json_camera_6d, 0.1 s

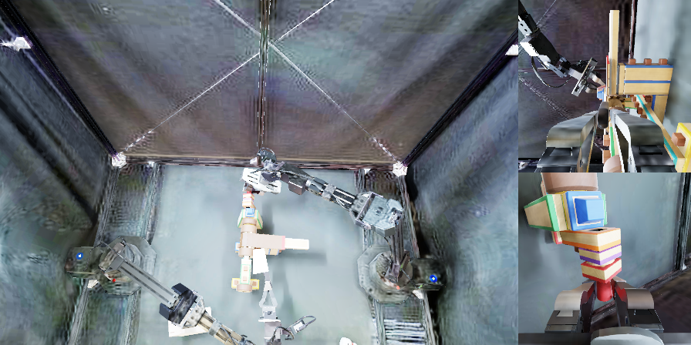R -38 63 1202, -52 31 80, -84 -35 -41, 14. L 29 361 1060, 4 -90 44, -1 44 90, 10. Camera 1246, 2 -44 -90
{"right": {"position": [-0.038, 0.063, 1.202], "rotation": [-0.150, 0.883, -0.444, -0.844, -0.349, -0.408], "gripper": 0.014}, "left": {"position": [0.029, 0.361, 1.060], "rotation": [0.999, 0.042, -0.005, -0.014, 0.441, 0.897], "gripper": 0.010}}

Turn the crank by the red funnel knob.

{"right": {"position": [-0.026, 0.068, 1.206], "rotation": [-0.146, 0.883, -0.445, -0.845, -0.346, -0.409], "gripper": 0.000}, "left": {"position": [0.029, 0.365, 1.063], "rotation": [0.999, 0.050, -0.001, -0.021, 0.443, 0.896], "gripper": 0.000}}
